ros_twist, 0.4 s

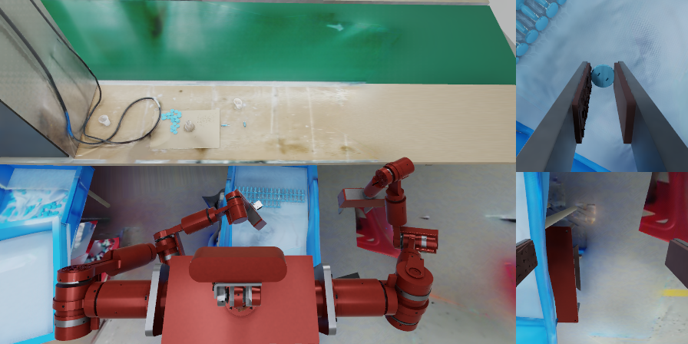R 315 -407 245, -3 -1 -100, 2 -100 1, 94. L 327 -41 107, 4 -28 -96, -79 -60 14, 16. Camera -19 -23 1315, 42 -2 -91, -1 -100 2

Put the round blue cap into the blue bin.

right_twist: {linear: {x: 0.000, y: 0.000, z: 0.000}, angular: {x: 0.00, y: 0.00, z: 0.00}}
right_gripper: {position: 0.094}
left_twist: {linear: {x: -0.023, y: -0.040, z: -0.137}, angular: {x: 0.00, y: 0.00, z: 0.00}}
left_gripper: {position: 0.000}
